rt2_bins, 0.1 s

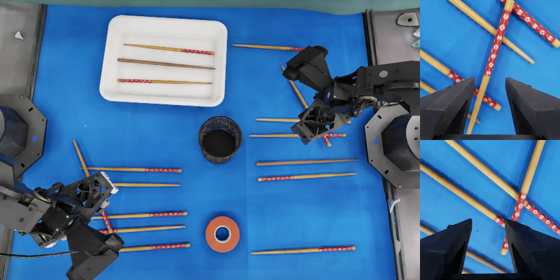R 40 -237 70, 1 1 -100, 65 -76 0, 27. L -151 235 69, 0 0 -100, -68 74 0, 26. Camera -133 2 665, 21 -1 -98, 2 -100 2

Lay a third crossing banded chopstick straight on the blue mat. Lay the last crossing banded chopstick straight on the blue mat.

0 133 127 127 128 128 123 143 130 129 127 128 128 121 150
